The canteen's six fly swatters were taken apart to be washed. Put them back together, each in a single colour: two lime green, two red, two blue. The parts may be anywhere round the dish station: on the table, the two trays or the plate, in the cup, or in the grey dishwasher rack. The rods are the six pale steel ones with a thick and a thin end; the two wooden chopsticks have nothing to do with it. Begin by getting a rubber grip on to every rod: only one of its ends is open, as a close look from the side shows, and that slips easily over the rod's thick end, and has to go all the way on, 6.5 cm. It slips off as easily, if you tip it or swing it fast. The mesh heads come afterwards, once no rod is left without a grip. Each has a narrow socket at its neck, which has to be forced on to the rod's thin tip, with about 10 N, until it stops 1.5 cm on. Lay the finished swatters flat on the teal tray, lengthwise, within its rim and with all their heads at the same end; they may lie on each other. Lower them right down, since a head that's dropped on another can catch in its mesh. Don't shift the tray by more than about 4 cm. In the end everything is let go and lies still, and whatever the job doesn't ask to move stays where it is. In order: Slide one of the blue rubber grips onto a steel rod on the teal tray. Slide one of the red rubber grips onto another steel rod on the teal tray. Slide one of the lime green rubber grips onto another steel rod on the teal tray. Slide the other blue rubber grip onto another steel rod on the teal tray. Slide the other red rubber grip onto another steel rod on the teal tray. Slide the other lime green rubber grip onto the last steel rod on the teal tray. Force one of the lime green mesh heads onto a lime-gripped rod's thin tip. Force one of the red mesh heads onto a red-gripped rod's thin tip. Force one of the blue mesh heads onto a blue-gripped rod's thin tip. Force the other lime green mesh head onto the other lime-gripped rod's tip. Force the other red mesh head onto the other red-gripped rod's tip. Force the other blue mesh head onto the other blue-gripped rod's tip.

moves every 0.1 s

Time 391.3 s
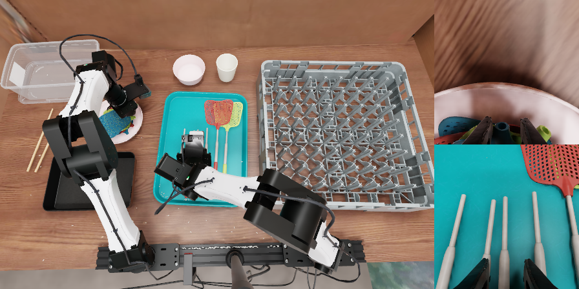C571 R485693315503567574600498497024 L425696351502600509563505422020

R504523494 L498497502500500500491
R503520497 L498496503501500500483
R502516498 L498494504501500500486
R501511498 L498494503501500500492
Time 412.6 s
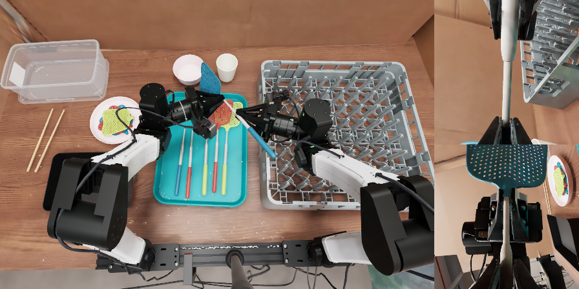C571 R515645323405506532498597474008 L507648336592510538500596473009

R502512497496502499493 L503512495496507499492
R501512497496501499493 L502512495497506499492
R501512497496501499493 L502512495497506499492
R501512497496501499493 L502512496497506499493
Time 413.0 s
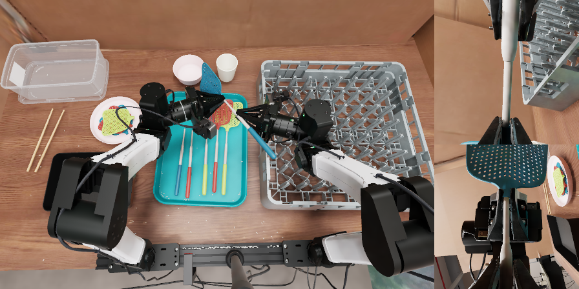C571 R515645323406507532498597474008 L507649336593511536500596473009

R501512497496501499493 L502512496497505499492
R501509498497501499493 L501510496498504499492
R500505499 L500506497
R500504500 L500503498
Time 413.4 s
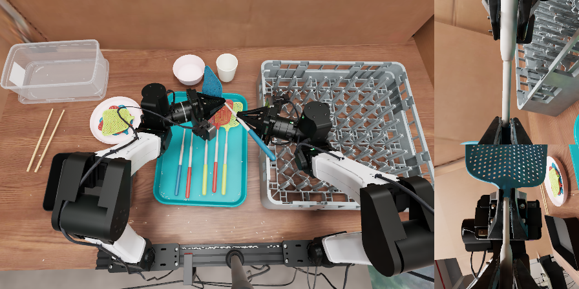C571 R515647322406508533498596472008 L508651335594510533499596471009

R499502500 L500502498
hold
hold
hold
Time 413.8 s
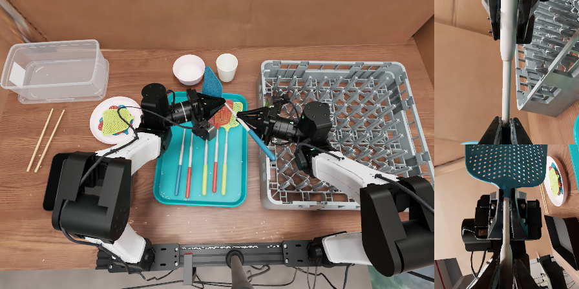C571 R515647322406508533499596472009 L507651335594510533500596471009

hold
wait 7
L500500499500500501523
L500500499500500500523
L499500501500499501515
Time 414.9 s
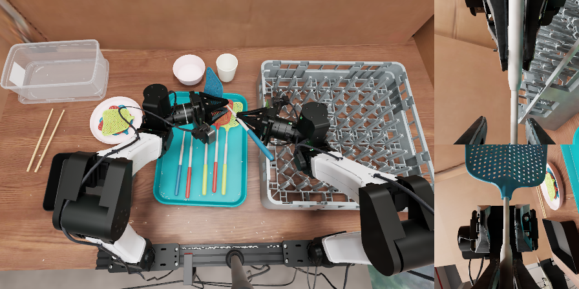C571 R515649323407510536499595469009 L510650331597508525499596471030

R500494497502497501493 L492503512500493502500
R499493495502496502493 L479502510499491502500
R499494495502496502493 L468500504500491502500
R494500495504497494493 L459498499499491503500
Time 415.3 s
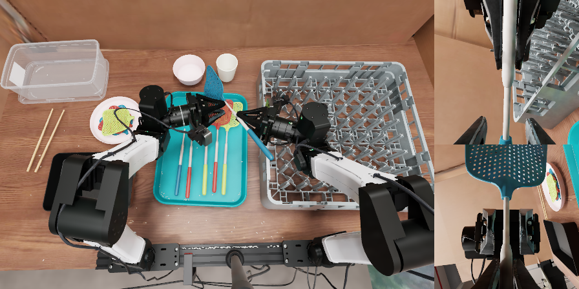C571 R515650323407511535499595469009 L506651330596510526499595469030

R490508496505499486493 L455498497499491504500
R486504498512500480493 L456503503495488508492
R484488506523501478493 L457509509492486512492
R485483512527502478493 L457510516492484515500
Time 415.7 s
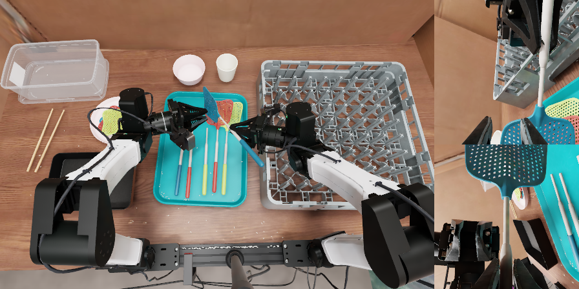C571 R511659318411532531520591463008 L494654326593521529496587451023

R486487513526503477493 L455506524496482518500
R488492513523503476493 L453504528497481520500
R488492514522504476493 L452506528496481521500
R488490516522504476493 L451508528494481522500
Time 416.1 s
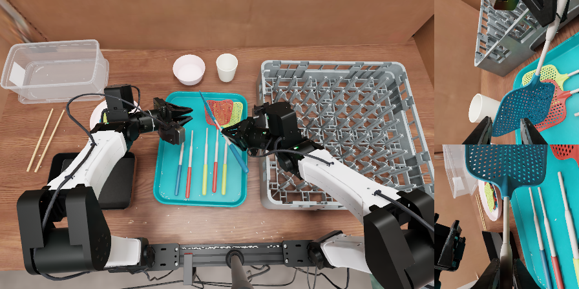C571 R506664317421551534544586474008 L482656329585539537491578438023

R489490516522504476493 L450510526493482522500
R489491516521504476493 L449513525491482523500
R490494516520505476493 L447517524489482523500
R490497516518505475493 L446522523487482522500
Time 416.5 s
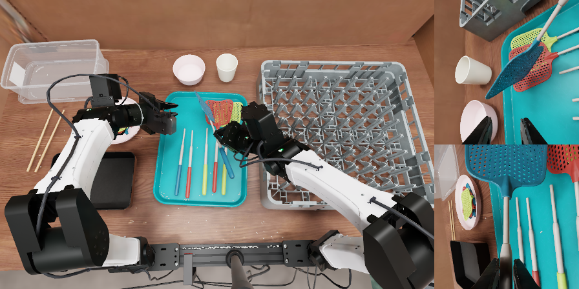C571 R501666317435564542564575486008 L471657333571557541488567427023

R490502516516506475493 L445525522485482522500
R491503516516506474493 L445525520484482522500
R491502516516506475493 L444524519484482523500
R491501516516506475493 L443523517483481523500
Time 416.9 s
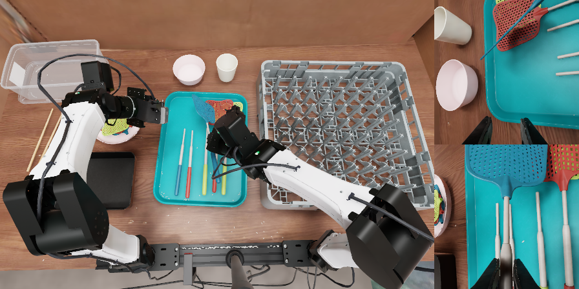C571 R496672316454575549582556491008 L460662337555574538489552415023

R491500516516506475493 L442524516482481522500
R491500515515506475493 L441523515482480522500
R490499515516506476493 L440523514482480522500
R490498515516506476493 L440523512481481522500
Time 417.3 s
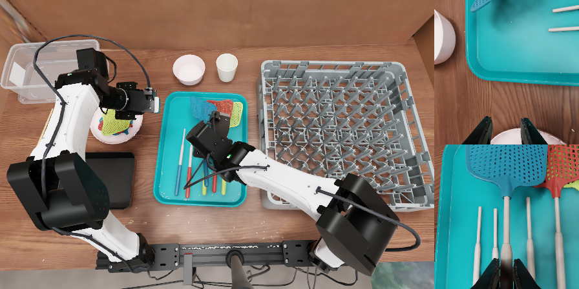C571 R492677317476579556594533494008 L448667341537588530495534406023

R490499514516506476493 L440523511481481522500
R490499514516506476493 L444526510481481523500
R489499514516505476493 L448528508481481523500
R491502514514505482493 L456533505481481523500
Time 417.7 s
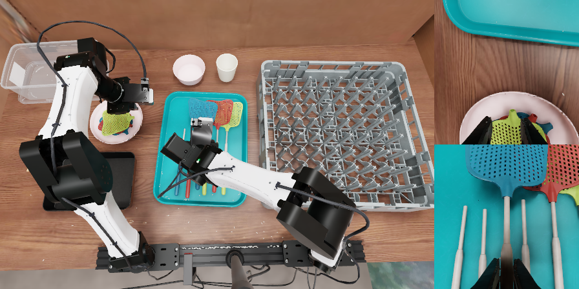C571 R488683317498578563600507495008 L437673344518597516506515401023

R494506513513504487493 L463538503481481523500
R498509512510504493493 L471529500486486518500
R499512510508503496493 L479518500492491514500
R498513509507502499493 L484507500496495511500
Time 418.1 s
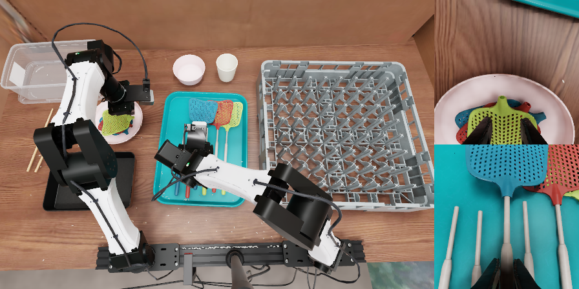C571 R486688319505574567600500493008 L431680344507600505517504402023

R500517506505502499493 L485504501498497509500
R505518502504501497493 L487504501498498508500
R508518499503500496493 L488504500498499507500
R507514499502500496493 L490505500498499506500
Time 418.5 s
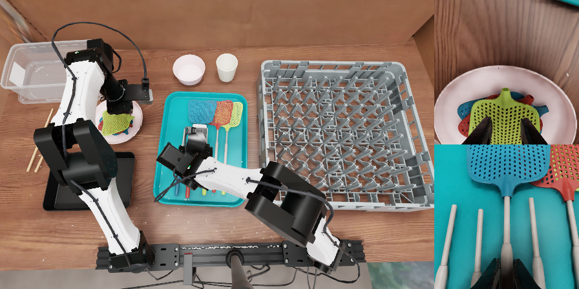C571 R486693319504572569600501493008 L429680345502600505519504402023

R506511500502500496493 L493505499497500504500
R504510501502500497493 L495504499498500503500
R505511500502500496493 L498502500
R505509500501500496493
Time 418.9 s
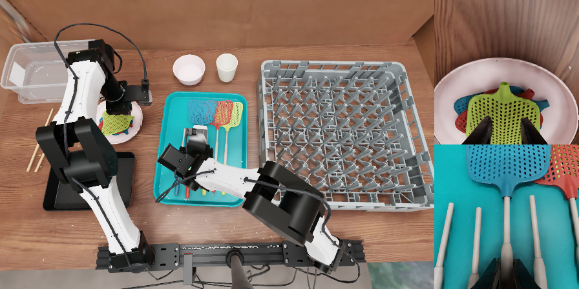C571 R486695320503571570600502493008 L428681344499600503519503402023

R505508499501500496493
R505507499501500496493
R505507499501500496493
R505506499501500496516
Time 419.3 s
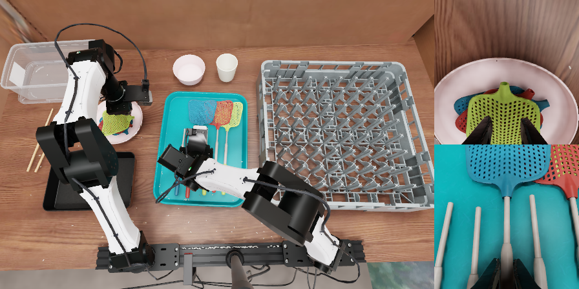C571 R486695320504571570600502493010 L428681344498600502519503402023

R505506499501500496516
R504505499500500497512
R502500501
R501497501
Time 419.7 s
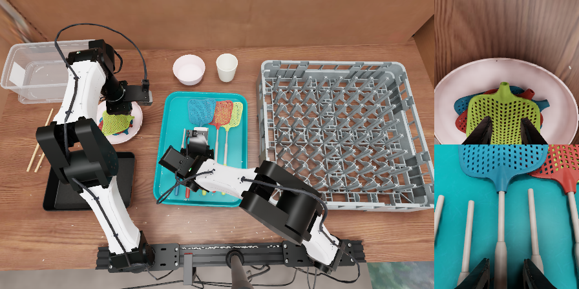C571 R487697319505571570600499493023 L428681344498600502519503402023

R500497501
R497488504
R493480507
R490479508
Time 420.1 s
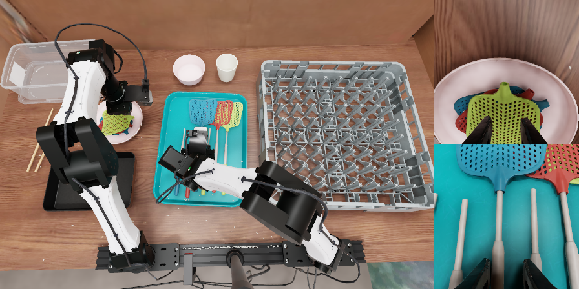C571 R488696319508572569600495493023 L428681344498600502519503402023

R494477505503500504500
R501478500503499504500
R505479498503499503500
R505479498504499504500
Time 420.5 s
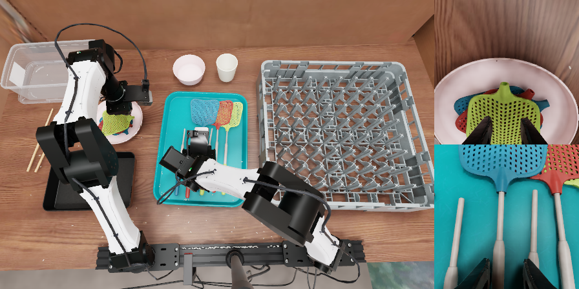C571 R490696318508572569600494494023 L428681344498600502519503402023

R503479499505499505500
R503481498504499505500
R504483498503499504500
R503483498503499504500
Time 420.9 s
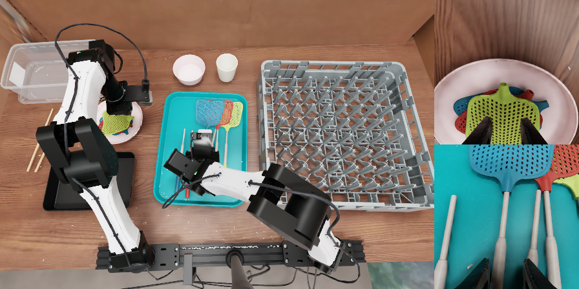C571 R492696317507570571600495495023 L428681344499600502519502402023

R503484498503499504500
R503485498503499504500
R500485499502499504500
R499486500502499503500
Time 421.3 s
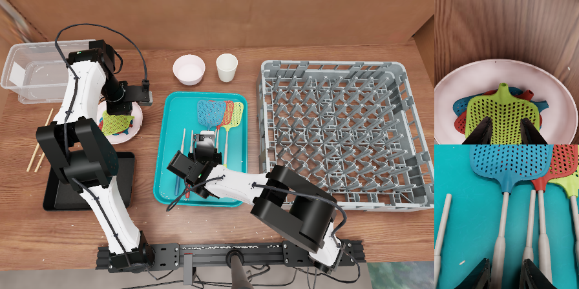C571 R494695316506569572600495496023 L428681344499600502519502402023

R497486501502499504500
R497486501501500504500
R497486501501500504500
R497486501501500504500
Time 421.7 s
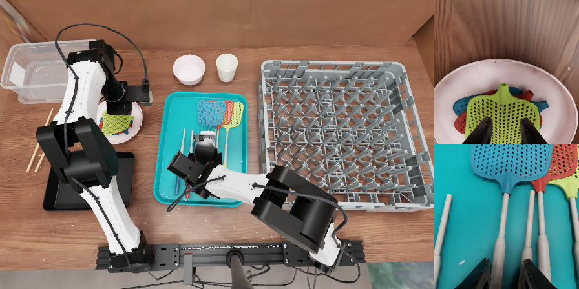C571 R494694316506569573600495496023 L428681344499600502519502402023

R497487501501500504500
R497491501500500503500
R498496500
hold
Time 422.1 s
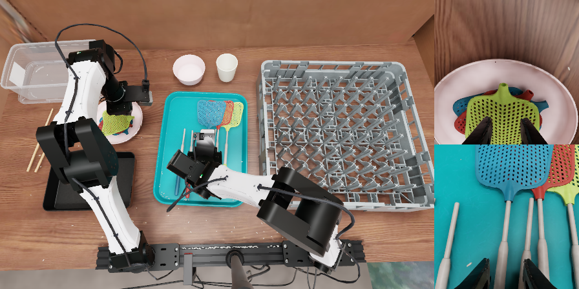C571 R493692316504568573600498496023 L428681344499600502519502402023

hold
hold
hold
hold
R501499501501502501492 L498508501500502500500
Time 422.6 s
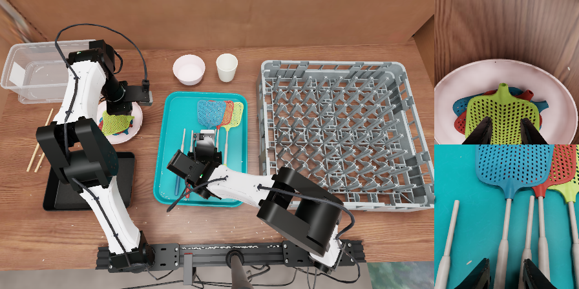C571 R493692316504569573600498497021 L428682344499600502519502402023

R502499501501503501492 L497518502500503500500
R504499501501505501500 L497523502500504500500
R504498501501506501500 L496524501499504500500
R502497502502505501500 L496520500498503499500
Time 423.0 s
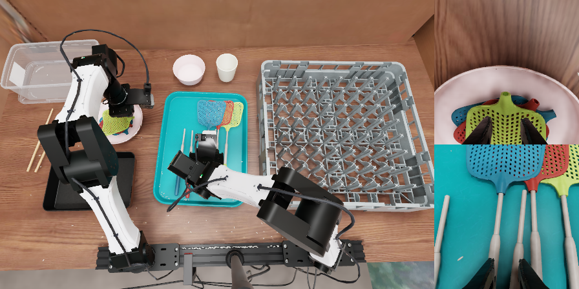C571 R495693315507570571600496494016 L428686345499600504516504401023

R500495504503506502500 L496520500
R499494504503506502500 L496522499
R499495504503505502500 L496523498
R499496504503505502500 L496523498
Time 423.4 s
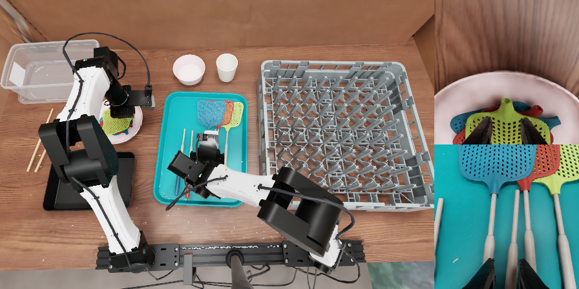C571 R496692315509570571599497490016 L428688345499600504515504401023

R500497504503505501500 L496522499
R499496504503505501500 L496521498
R499497504504506501500 L496520498
R500498504503506501500 L496520498
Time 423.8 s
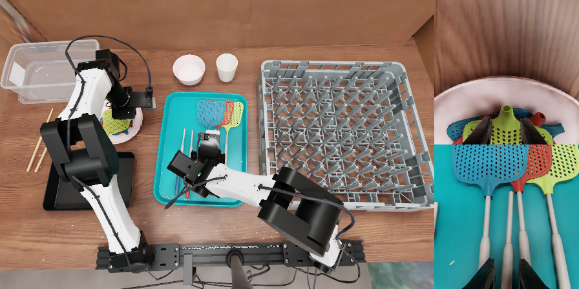C571 R497691315512570570599497486016 L428691345499600504515504401023

R499499503503505501500 L496518498
R498501503503504501500 L496517497
R498501503503503500500 L495515498
R498502503503502500500 L495514498
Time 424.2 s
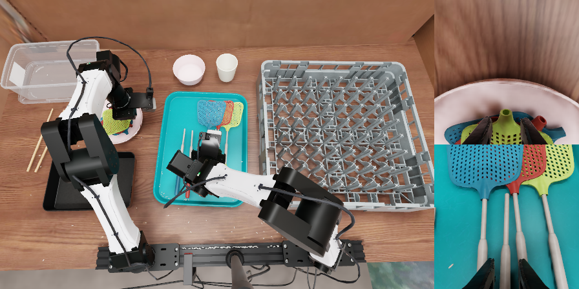C571 R498691315513569571599499483016 L428691345499600504515504401023

R497502503 L496513499
R498503502 L496513499
R498505502 L497511499
R500505501 L498505501
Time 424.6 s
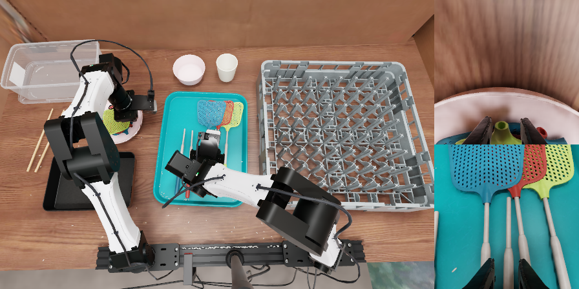C571 R497691316514568572598499482016 L428695345500600501514501401023

R500504500 L498500501
L498499501
L498499501
L498499501
L498499501
L498499501
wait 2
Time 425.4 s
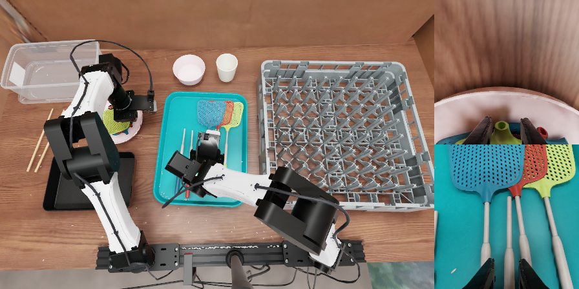C571 R497691316514568572598499482016 L428695345500600501514501401023

hold
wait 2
R503508498 L500498502
R505515497 L500496503
R507521496 L500497502500500500491
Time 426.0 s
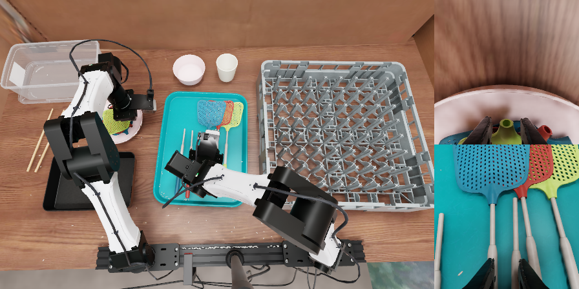C571 R496692316512567573598502482016 L428695346500600503514503401020

R510525494497500496500 L500499501500500500491
R509522495497500496500 L500500498499500500483
R508518496498500497500 L501501497499500500486
R508518495497499497500 L500501498499500500494
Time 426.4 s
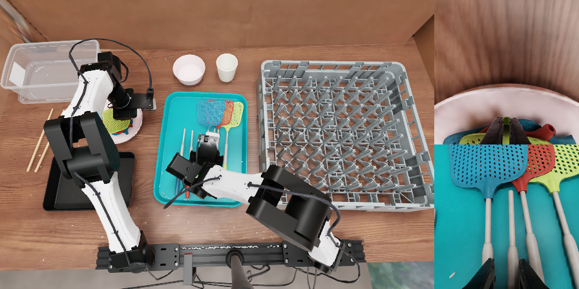C571 R496695317513565574598502481016 L427694346500600503514503401007

R509518493496499497500 L501501498499500500494
R509518492495499497500 L501501498499500500494
R509518492494499496500 L500501498
R509517492494499496500
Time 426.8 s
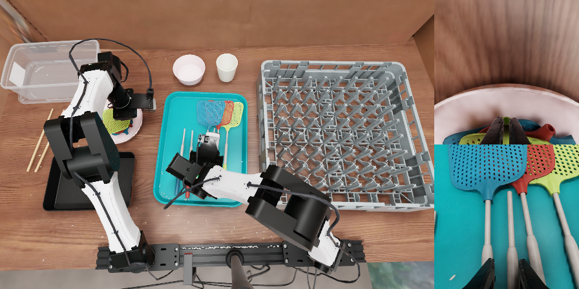C571 R496695317513565575598502481016 L427694346500600503514503401007

R509517492494499497500
R508517492494499497500
R506513494495499498500
R503509496496499499485
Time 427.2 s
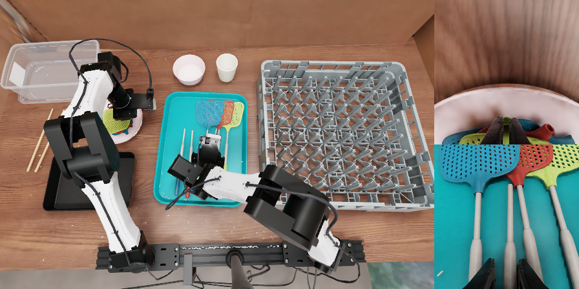C571 R498697316515565574598500481012 L427694346500600503514503401007

R503509496497499499485
R501508496496499500492
R501508496496499500492
R497495501496499500492 L500494502
R492482506496499500492 L499488505
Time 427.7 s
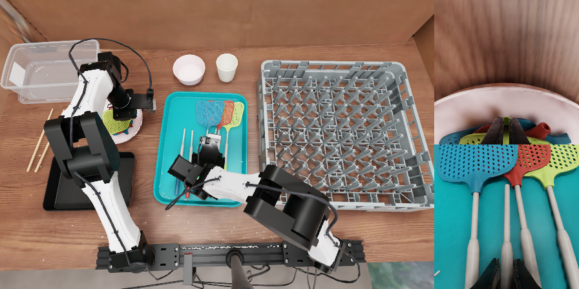C571 R498697316516566573598497481009 L428694345500600500514500401006

R491467506497499502492 L499474505
R490453506499499505492 L500462503503500500495
R494444508500498515492 L506454503509503498495
R496437510500497524492 L513448505516506495495
